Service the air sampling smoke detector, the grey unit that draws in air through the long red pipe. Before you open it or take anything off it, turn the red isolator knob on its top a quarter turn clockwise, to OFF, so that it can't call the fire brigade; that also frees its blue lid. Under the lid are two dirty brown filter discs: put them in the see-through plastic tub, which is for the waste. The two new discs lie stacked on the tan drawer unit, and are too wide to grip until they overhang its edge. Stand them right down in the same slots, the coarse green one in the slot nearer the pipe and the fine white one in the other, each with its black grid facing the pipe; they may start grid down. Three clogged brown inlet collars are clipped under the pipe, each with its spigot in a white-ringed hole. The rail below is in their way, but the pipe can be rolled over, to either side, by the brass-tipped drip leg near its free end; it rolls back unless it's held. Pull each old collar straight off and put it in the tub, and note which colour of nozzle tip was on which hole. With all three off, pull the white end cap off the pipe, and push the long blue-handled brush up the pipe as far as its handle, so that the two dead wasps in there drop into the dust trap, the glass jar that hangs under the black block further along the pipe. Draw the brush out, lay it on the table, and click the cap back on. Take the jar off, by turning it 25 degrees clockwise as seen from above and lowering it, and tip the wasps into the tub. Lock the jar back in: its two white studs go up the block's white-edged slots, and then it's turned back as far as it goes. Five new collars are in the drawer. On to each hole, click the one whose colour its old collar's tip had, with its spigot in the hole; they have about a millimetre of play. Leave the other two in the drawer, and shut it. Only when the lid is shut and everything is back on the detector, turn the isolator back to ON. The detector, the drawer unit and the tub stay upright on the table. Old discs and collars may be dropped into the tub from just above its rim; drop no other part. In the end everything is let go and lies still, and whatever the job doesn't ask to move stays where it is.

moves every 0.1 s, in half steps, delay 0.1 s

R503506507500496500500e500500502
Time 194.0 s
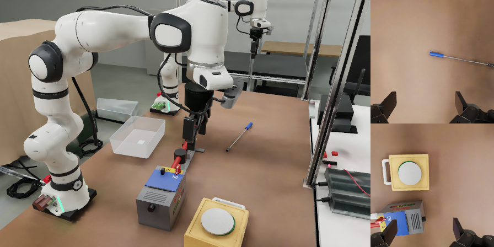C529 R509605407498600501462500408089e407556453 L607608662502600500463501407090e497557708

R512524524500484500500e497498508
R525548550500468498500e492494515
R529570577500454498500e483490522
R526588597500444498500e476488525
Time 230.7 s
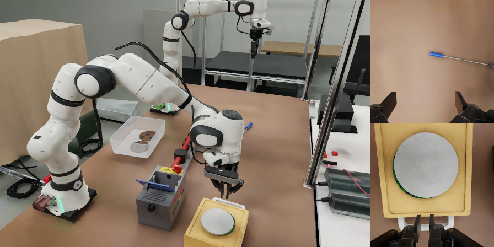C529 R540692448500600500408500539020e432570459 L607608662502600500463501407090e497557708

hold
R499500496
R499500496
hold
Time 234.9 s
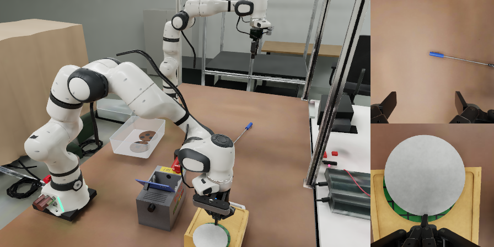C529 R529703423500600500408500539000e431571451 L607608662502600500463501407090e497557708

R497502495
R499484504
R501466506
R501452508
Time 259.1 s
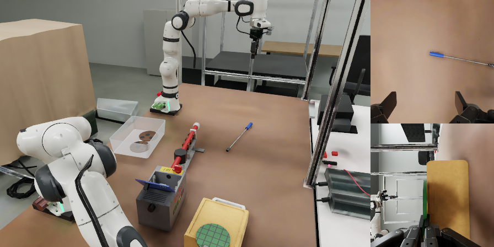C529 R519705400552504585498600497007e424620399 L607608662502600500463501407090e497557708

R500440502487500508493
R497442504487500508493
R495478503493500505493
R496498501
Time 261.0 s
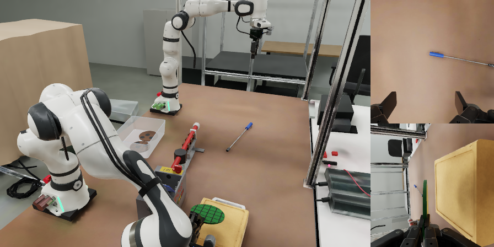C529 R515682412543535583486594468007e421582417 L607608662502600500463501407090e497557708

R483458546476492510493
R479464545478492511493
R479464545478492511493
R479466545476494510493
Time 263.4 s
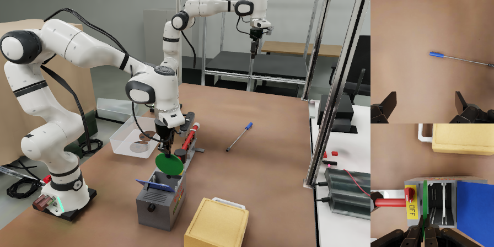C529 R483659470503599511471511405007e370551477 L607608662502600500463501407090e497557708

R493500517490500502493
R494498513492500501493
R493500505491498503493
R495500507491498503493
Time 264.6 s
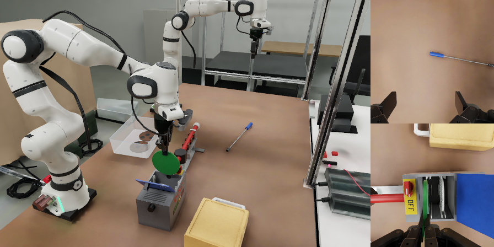C529 R480660475500600500471500404007e369551479 L607608662502600500463501407090e497557708

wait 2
R498526500496500499493
R498552502494498501493
R498570502
R500566500
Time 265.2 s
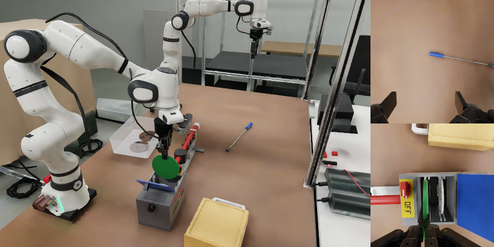C529 R479667475499600498472498404007e371551479 L607608662502600500463501407090e497557708

R500560498
R500564500
R502564500
R500558498
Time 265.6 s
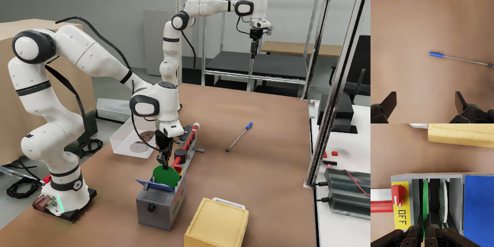C529 R479680475499600498472498404007e379550476 L607608662502600500463501407090e497557708

R500536498
R500528500
R500526500
R500530500
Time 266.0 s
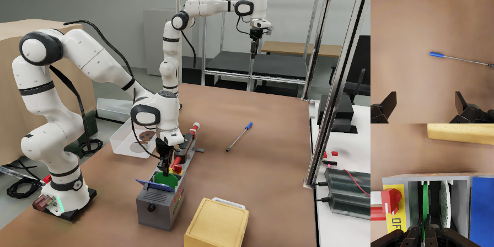C529 R479689475499600498472498404007e385550473 L607608662502600500463501407090e497557708

R500524498
R500512500
R498510500
R498512500
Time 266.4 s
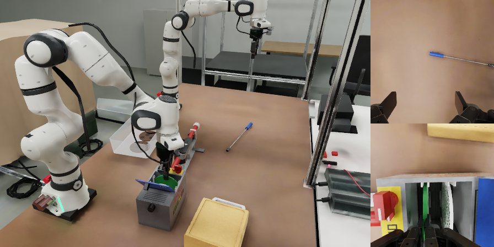C529 R480692475499600498472498404007e389551471 L607608662502600500463501407090e497557708

R498516500
R500516498
R500514498
R500508500
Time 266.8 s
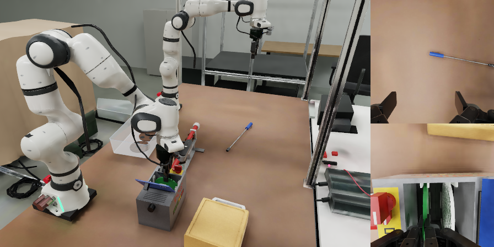C529 R480695475499600498472498404007e391551471 L607608662502600500463501407090e497557708

hold
hold
hold
hold
R498502500498500500514
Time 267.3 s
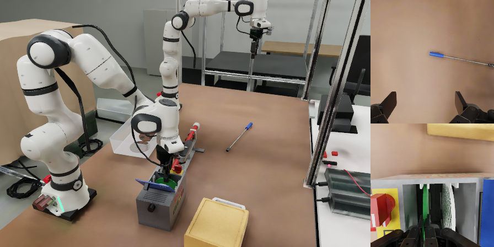C529 R480696475500600498472498404007e391551470 L607608662502600500463501407090e497557708

R498502500498500500513
R498462498500498500512
R501420494
R491398482501484494513
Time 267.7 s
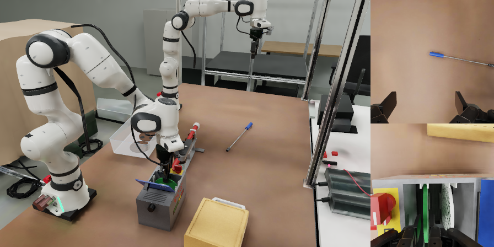C529 R480689474500600497472497404019e385551472 L607608662502600500463501407090e497557708

R482410473502470488514
R478432460502466486512
R480434458504466486500
R483442465504466486500
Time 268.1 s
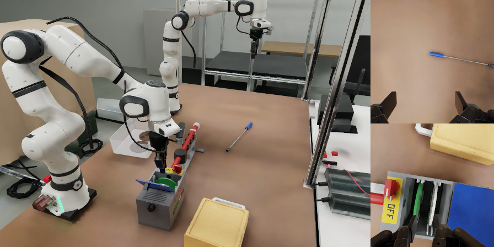C529 R477672466510599499496499400034e366551477 L607608662502600500463501407090e497557708

R481450465506466487500
R479464468506466487500
R481470467508466485500
R481478469508466485500
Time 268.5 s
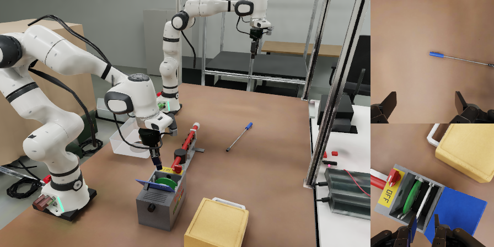C529 R474663458520598506522502402034e352554476 L607608662502600500463501407090e497557708

R483482469508466485500
R484486471510466485500
R483488469510466485500
R482492471510466485500
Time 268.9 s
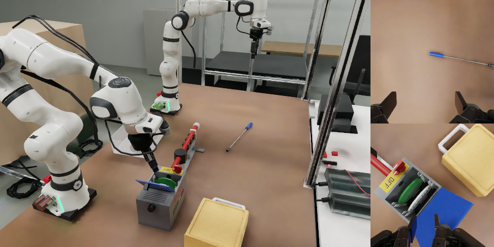C529 R470660450528594518546503411034e344557471 L607608662502600500463501407090e497557708

R482494471510466485500
R482494473510464485500
R482494471510464485500
R484496473512466488500
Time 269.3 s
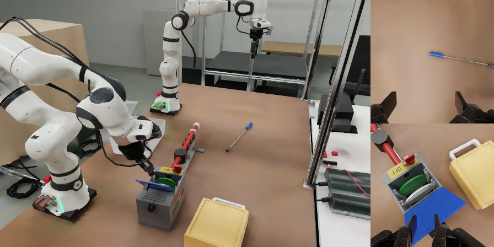C529 R467660444531590529565502424034e341558465 L607608662502600500463501407090e497557708

R486500474512466488500
R490508476512466490500
R489514478514466490500
R492518485513468492500
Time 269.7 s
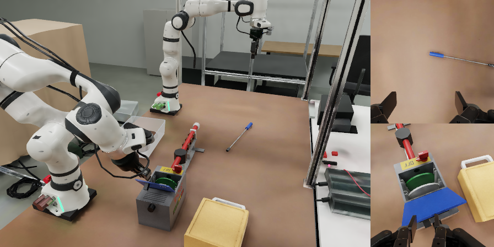C529 R464661439530585544582501443034e342558457 L607608662502600500463501407090e497557708

R496518489513472492500
R499516494511478494500
R499512496509482495500
R501508496507486497500
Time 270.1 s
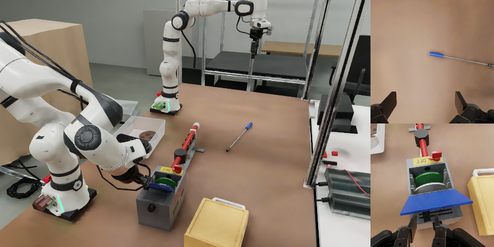C529 R462666436524579556592500460034e350556450 L607608662502600500463501407090e497557708

R500508498507486497500
R500510498509486497500
R498510498509486497500
R500506498505490497500
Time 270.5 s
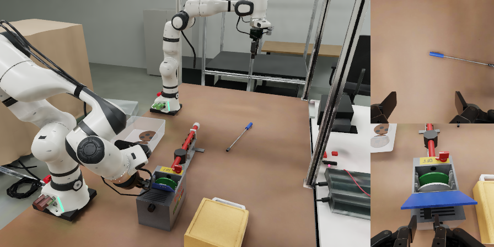C529 R462668435519576562595500470034e356554447 L607608662502600500463501407090e497557708

hold
Re506498503
R502496502e505498505
hold
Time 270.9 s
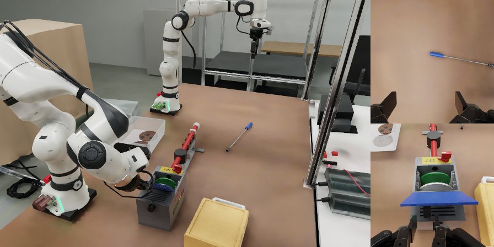C529 R462668435519576562596500471034e358554446 L607608662502600500463501407090e497557708

hold
hold
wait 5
R503512509
R505522517
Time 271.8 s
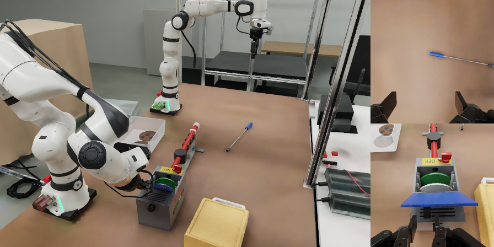C529 R462668435519576563596500471034e359554447 L607608662502600500463501407090e497557708

R509530522
R509528520
R507524517
R507524517
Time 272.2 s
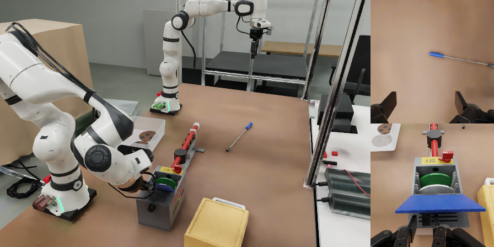C529 R463674439519576563596500472034e362553446 L607608662502600500463501407090e497557708

R506516511
R504506503
R500500498500500500466
R500498500500500500466
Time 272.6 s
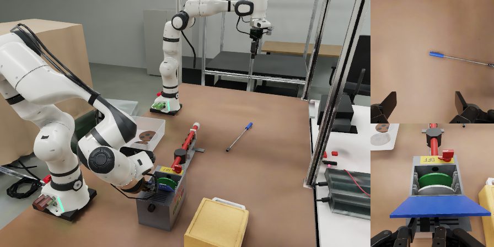C529 R464676441519576563596500471032e364553446 L607608662502600500463501407090e497557708

R500500502500500500469
R500500500500500500479
R500500500500500500485
R500500500500500500485
